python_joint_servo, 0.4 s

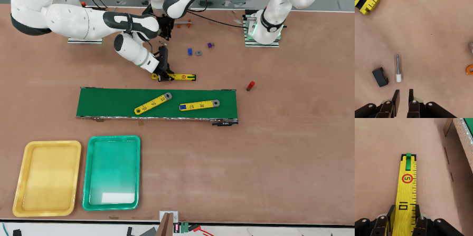R joints -1 55 60 -137 38 205 -95, 284 -8 16, 1 64 -77, 100 -1 0, 34. L joints -65 25 -19 -117 17 133 27, 68 -30 63, 5 13 -99, -84 54 3, 19. Camera 865 19 1036, -32 1 -95, -1 100 1
right.servo_j([-0.018, 0.959, 1.054, -2.386, 0.658, 3.573, -1.663])
right.gripper.move(0.034)
left.servo_j([-1.137, 0.442, -0.333, -2.044, 0.296, 2.322, 0.470])
left.gripper.move(0.019)

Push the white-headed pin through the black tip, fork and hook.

right.servo_j([-0.012, 0.981, 1.040, -2.373, 0.647, 3.578, -1.669])
right.gripper.move(0.000)
left.servo_j([-1.170, 0.507, -0.302, -1.989, 0.348, 2.332, 0.412])
